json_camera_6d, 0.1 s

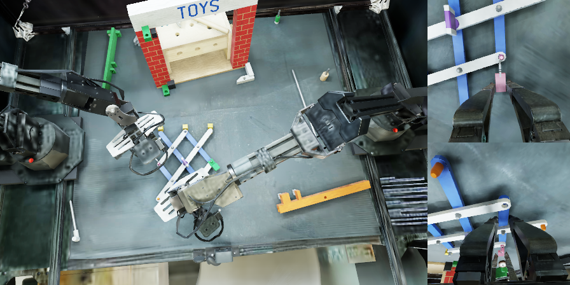R -94 126 800, -19 9 98, -77 61 -20, 13. L -177 26 826, 22 54 82, -77 61 -19, 13. Camera 818, -1 -32 -95
{"right": {"position": [-0.094, 0.126, 0.800], "rotation": [0.614, 0.788, 0.046, -0.767, 0.609, -0.202], "gripper": 0.013}, "left": {"position": [-0.177, 0.026, 0.826], "rotation": [0.600, 0.585, -0.545, -0.769, 0.609, -0.193], "gripper": 0.013}}

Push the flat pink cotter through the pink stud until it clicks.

{"right": {"position": [-0.094, 0.126, 0.800], "rotation": [0.614, 0.788, 0.047, -0.767, 0.609, -0.201], "gripper": 0.006}, "left": {"position": [-0.178, 0.028, 0.826], "rotation": [0.597, 0.588, -0.545, -0.773, 0.604, -0.195], "gripper": 0.000}}
